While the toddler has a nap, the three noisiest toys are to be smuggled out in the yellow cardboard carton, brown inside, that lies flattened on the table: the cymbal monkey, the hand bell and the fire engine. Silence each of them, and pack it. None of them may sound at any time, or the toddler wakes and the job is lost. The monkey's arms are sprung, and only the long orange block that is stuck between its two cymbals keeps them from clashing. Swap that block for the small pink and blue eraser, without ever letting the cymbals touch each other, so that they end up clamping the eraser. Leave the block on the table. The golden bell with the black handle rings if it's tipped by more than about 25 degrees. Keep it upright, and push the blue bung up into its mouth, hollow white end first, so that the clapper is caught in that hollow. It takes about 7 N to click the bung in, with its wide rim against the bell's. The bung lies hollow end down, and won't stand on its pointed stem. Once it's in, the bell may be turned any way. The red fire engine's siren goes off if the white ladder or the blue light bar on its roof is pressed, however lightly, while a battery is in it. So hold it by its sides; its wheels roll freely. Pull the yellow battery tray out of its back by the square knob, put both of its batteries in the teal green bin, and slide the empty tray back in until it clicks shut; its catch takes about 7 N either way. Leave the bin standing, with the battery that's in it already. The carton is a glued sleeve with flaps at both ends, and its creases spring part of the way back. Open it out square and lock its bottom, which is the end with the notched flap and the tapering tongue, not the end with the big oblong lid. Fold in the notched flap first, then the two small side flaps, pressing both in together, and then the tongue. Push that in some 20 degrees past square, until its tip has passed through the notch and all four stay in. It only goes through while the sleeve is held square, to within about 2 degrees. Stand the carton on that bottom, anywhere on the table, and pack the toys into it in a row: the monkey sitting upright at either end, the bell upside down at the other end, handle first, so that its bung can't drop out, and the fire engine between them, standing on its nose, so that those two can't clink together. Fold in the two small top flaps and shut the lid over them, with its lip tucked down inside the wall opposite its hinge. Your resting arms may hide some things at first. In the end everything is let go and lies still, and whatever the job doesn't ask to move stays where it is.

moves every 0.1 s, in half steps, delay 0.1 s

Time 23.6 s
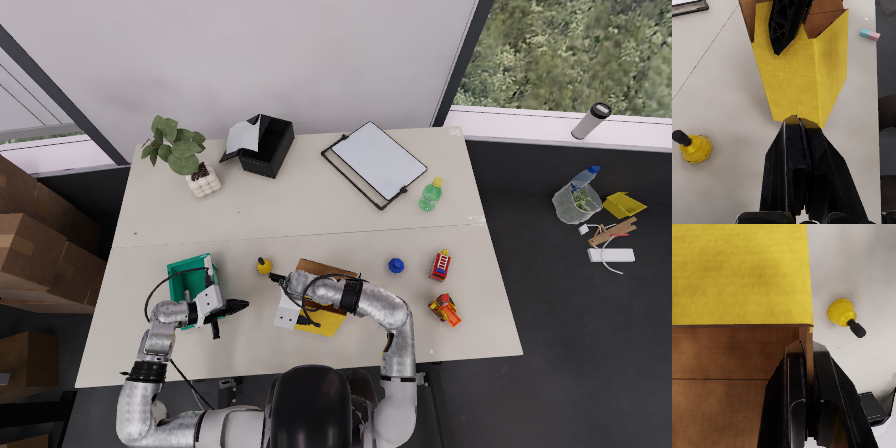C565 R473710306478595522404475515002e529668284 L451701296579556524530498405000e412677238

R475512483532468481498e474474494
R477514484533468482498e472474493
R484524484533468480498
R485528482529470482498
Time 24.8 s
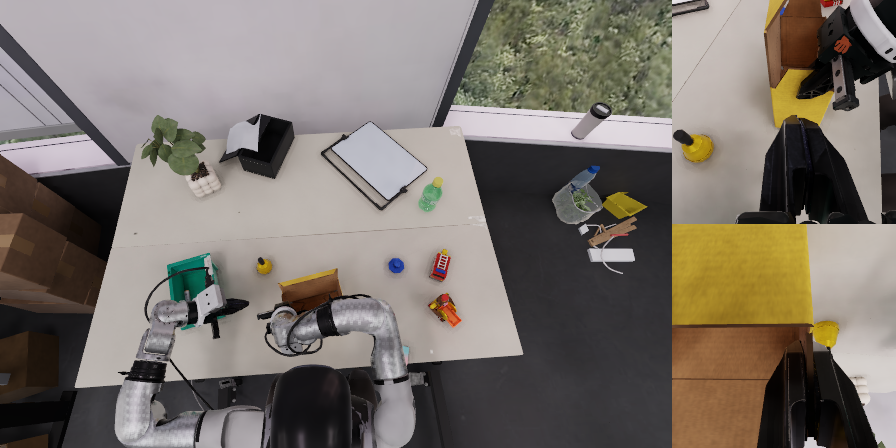C565 R470722300488586549403502474002e519666282 L451701296579556524530498405000e412676238

R491506499
R491502499
R491502499
R491502499
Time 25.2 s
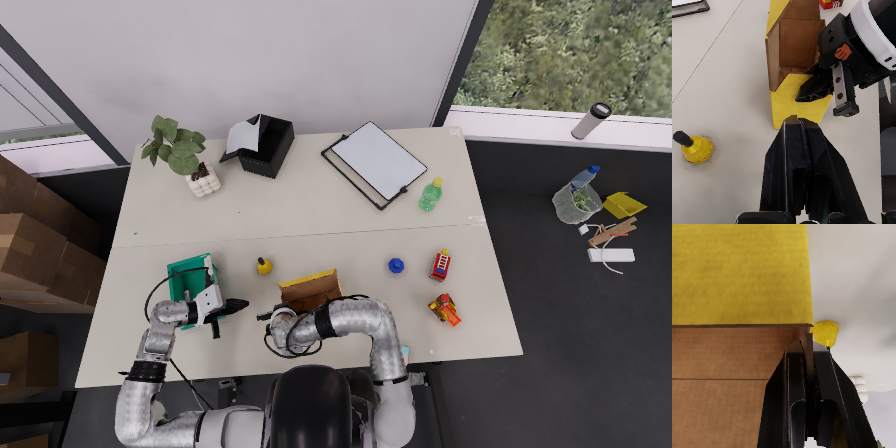C565 R469723300489586551404503474002e518666282 L451701296579556524530498405000e412676238

R491502499
R493502500
R494502499
R492502498
R492502498
R492502498
R492502498
R492502498
R492502498
R492502498
R492502498 L523504511499504502500
R492502498 L548510526500508504500
R492502498 L563516535496510507500
R492502498 L564540528486508508500
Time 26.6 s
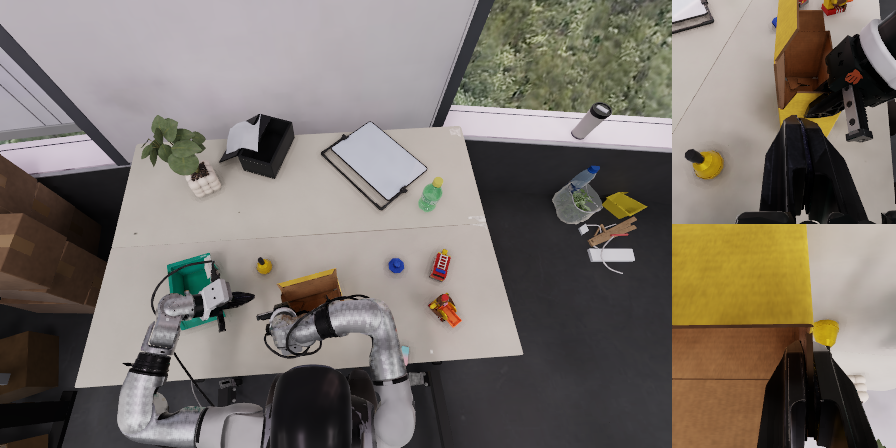C565 R469723300489585551404503474002e518666282 L456699300580555524528502404000e413677243

R492502498 L564546526486504508500
R492502498 L565536527490500508500
R492502498 L549522519496500507500
R492502498 L528518528497500505500
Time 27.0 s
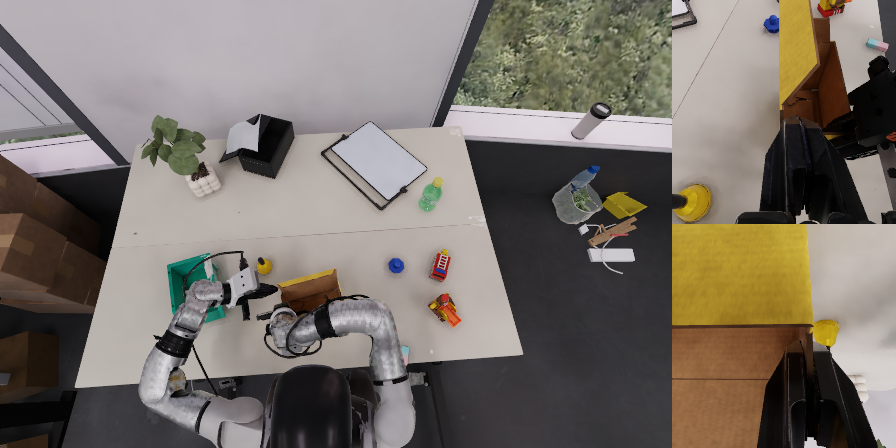C565 R469723300489585551404503474002e518666282 L468703305580557518524498403000e416683254

R492502498 L511516541
R492502498 L502518557
R492502498 L490526564
R492502498 L484534563
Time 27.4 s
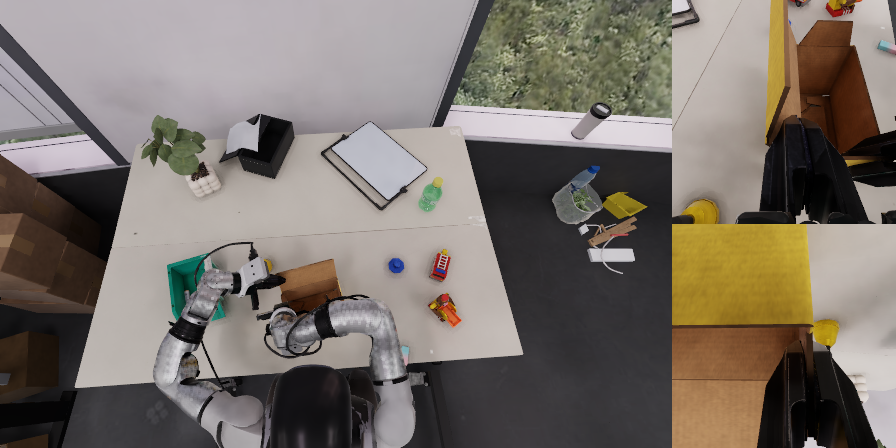C565 R469723300489585551403503474002e518666282 L471706313579558518525496403000e420686261

R492502498 L481538561
R492502498 L483536548
R492502498 L488532537
R492502498500496500520 L495504509
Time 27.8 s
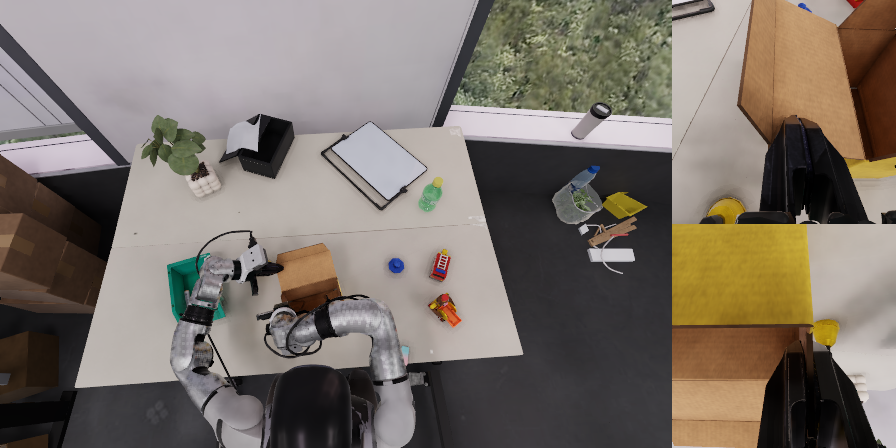C565 R469723300489585551403503474002e518666282 L468713322579558519526496403000e425689266

R493502496500496500520 L502482489
R492498498501496503514 L505466480
R493492500 L511468481
R493494500 L510472483
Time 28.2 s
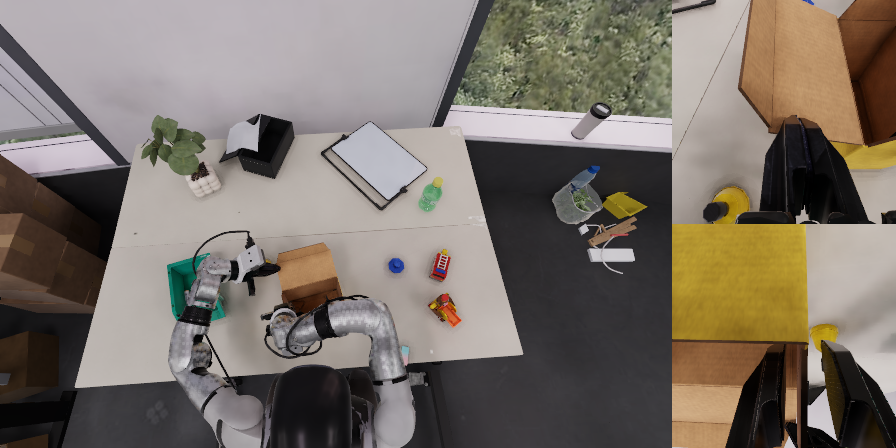C565 R469724299488586550404503473021e518666282 L466712321578560519526497403000e425688266

R496494500 L511476485
R497496501 L509478489
L509478489
L506478490
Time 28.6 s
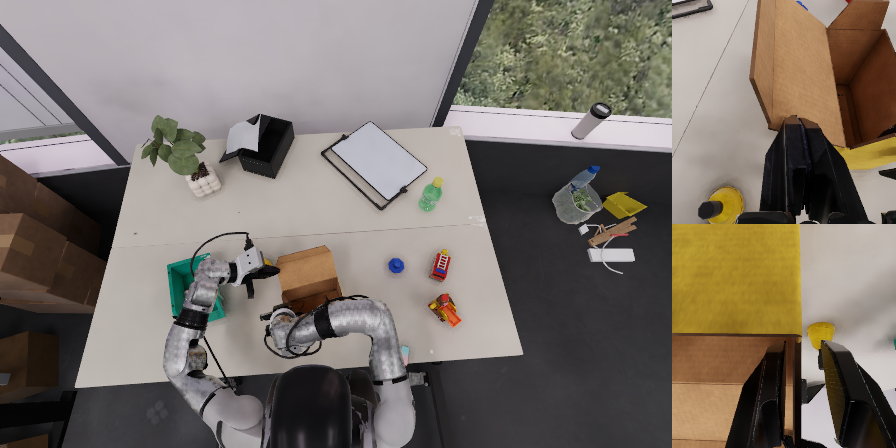C565 R468723299487585550404502472021e518666282 L466709319578560519525497403000e423687264

L508482491
L507486495
L508490498
L507492500
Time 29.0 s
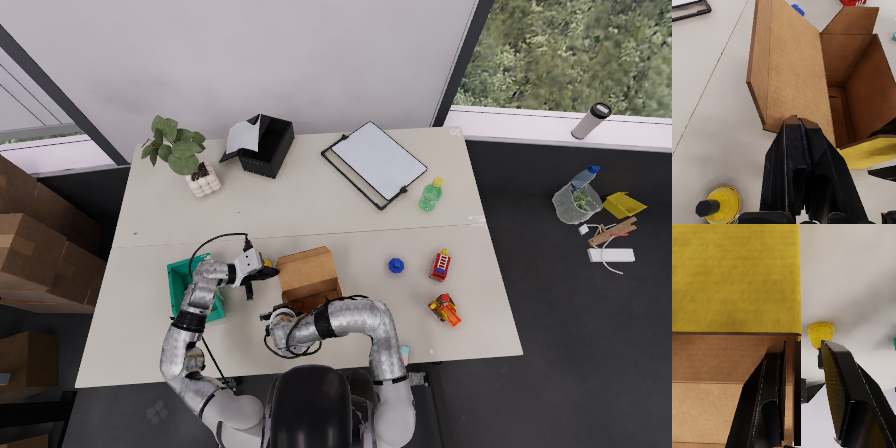C565 R468723299487585550404502472021e518666282 L466708317578560518525497403000e422686263

L507492500
L507492500
L504494500
L504494500
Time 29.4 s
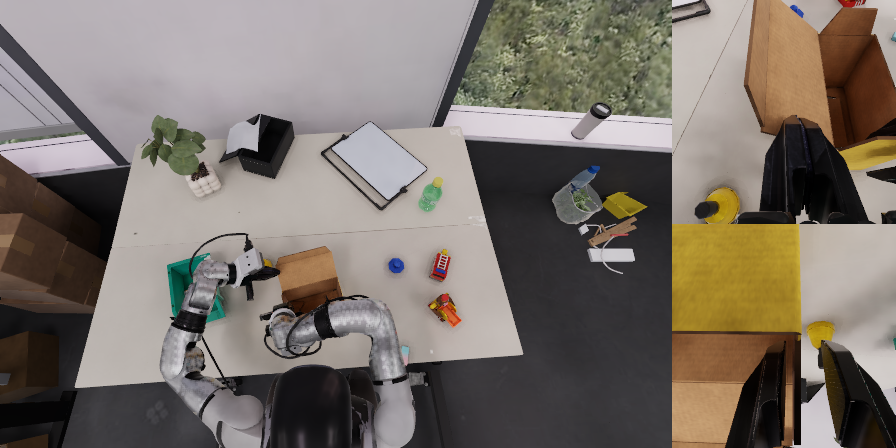C565 R468723299487585551404502472021e518666282 L467707317578560518525497403000e422686263

L502496501
hold
hold
hold
